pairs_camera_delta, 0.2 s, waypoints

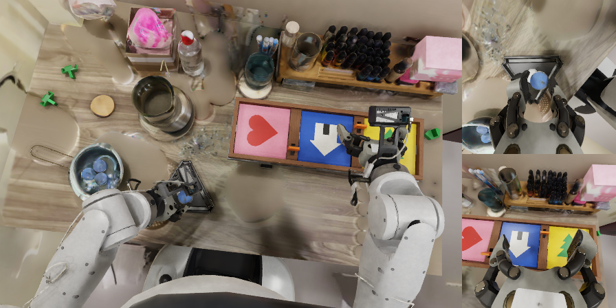R 304 -64 731, 2 -71 70, 100 2 -1, 121. L -119 110 836, 45 -6 89, 45 88 -17, 35. Camera 913, 0 -17 -99

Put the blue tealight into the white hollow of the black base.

L: position x=-9 y=-11 z=+24 rotation rx=+0.8 ry=-0.3 rz=-0.8 grip=-35
